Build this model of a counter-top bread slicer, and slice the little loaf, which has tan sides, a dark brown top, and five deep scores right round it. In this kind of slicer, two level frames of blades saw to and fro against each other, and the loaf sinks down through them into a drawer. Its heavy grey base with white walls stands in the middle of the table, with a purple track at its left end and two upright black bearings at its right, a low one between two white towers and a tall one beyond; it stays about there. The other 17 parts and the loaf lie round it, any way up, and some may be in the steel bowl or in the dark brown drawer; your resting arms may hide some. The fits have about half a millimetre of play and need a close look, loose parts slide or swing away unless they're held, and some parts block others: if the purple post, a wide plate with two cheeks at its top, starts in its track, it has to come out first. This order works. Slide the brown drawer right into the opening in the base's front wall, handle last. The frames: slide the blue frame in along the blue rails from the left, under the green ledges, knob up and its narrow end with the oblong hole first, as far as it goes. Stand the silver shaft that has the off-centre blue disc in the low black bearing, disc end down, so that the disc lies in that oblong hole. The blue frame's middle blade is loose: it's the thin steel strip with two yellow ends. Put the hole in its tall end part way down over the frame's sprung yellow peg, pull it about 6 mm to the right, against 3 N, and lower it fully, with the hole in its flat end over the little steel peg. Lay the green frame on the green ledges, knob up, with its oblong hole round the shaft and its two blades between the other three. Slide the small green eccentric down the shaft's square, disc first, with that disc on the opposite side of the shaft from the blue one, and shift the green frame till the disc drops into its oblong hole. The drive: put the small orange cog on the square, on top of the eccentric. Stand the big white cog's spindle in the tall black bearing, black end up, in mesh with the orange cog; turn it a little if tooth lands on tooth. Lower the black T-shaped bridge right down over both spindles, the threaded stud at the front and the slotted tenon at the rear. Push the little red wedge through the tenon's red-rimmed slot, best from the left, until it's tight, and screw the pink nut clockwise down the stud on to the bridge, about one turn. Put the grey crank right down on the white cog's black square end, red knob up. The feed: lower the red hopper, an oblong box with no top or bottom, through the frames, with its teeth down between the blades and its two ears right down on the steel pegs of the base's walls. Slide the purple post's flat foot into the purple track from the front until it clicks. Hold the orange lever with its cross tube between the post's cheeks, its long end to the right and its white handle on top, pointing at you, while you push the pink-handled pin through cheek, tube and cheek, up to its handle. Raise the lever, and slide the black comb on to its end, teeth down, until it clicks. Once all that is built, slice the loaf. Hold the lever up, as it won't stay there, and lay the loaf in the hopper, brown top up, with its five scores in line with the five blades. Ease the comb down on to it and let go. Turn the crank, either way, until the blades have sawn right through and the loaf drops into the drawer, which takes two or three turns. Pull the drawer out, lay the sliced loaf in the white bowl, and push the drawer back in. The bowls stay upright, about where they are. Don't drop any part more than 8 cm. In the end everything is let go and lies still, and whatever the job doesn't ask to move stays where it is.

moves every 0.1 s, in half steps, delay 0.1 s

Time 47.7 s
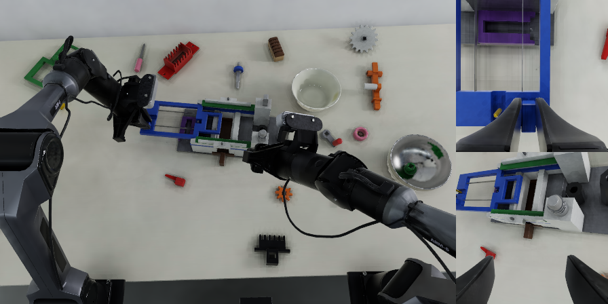C567 R519667324457575550588547505061 L452690355535594495489499401012

hold
hold
hold
L515498499
L529498498500502500490
L548498494
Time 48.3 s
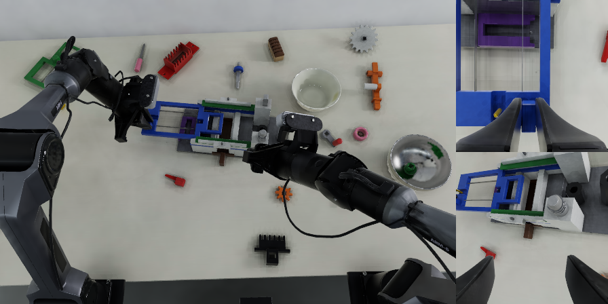C567 R519667324457575550588547505061 L454690355535594496489499401012

L561498493
L565498492
L567498492
L565496492
L565496492
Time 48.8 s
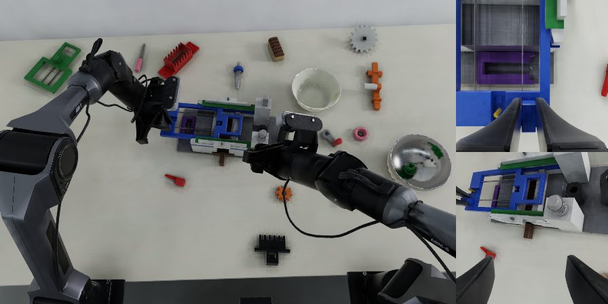C567 R519667324457575550588547505061 L466690353534594495488499401012

L563496493
L559496494
L548498496
L542498497
L542498497
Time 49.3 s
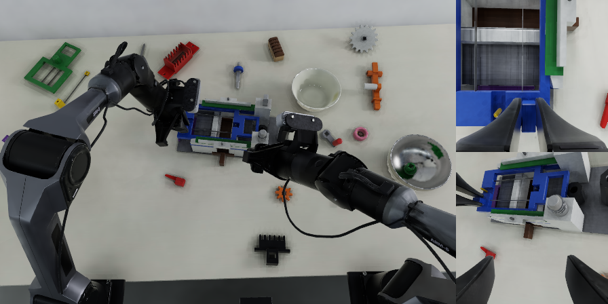C567 R519667324457575550588547505061 L476690352534594496489500401012

L542498497
L535498498
L531498499
L527498498
L525498499
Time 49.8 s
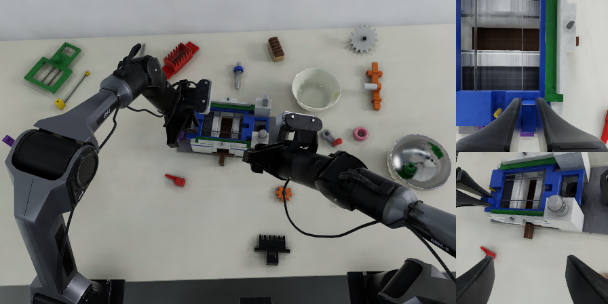C567 R519667324457575550588547505061 L482690351534594496489500401012

L523498499
L518498500
L514498501
L510498500
L508498502
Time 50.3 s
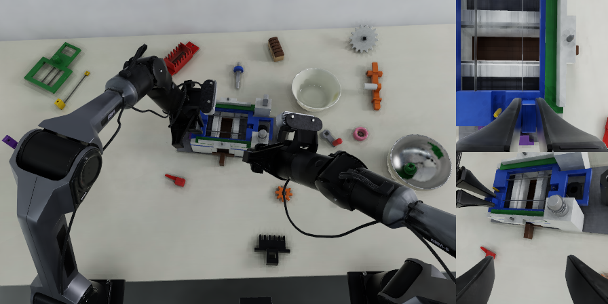C567 R519667324457575550588547505061 L484690351534594496489500401012

L508498502
L506498501
L506498501
hold
hold
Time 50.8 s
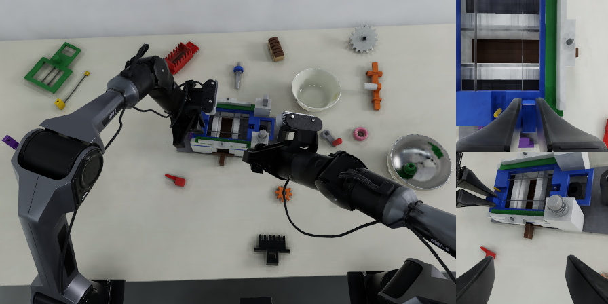C567 R519667324457575550588547505061 L485690351534594496488500401012

hold
hold
R504508554500504492500 L500498502500500498516
R511516609500510482500 L500498502500500498516
R516520649501512476494 L500498500500500498512
R520524660500512473494 L493504496
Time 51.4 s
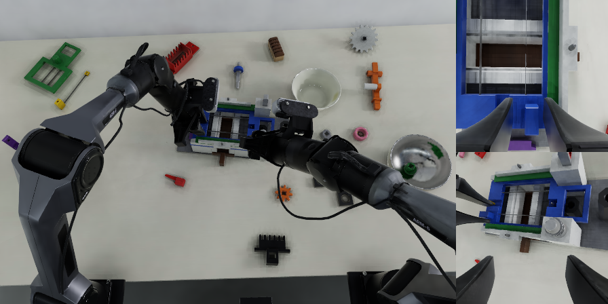C567 R519669334462577551590543502060 L486689351536593496489500401026

R520526662499508475488 L486498497
R518528662497508475491 L482488498
R506530659498506481495 L474466498
R495532654497506485500 L469446501
R480546647502506492500 L471456502
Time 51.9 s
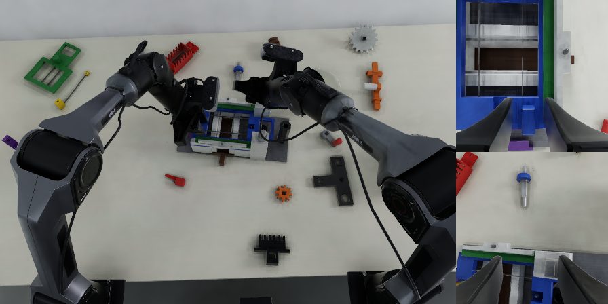C567 R519675369477582552595530495047 L486686351536593495488499401027

R469560641506506499500 L473476502
R460580626515506505500 L479496502
R456594617522508511500 L481502502
R471562578518506510500 L481502502
R485524542513504507500 L481502502
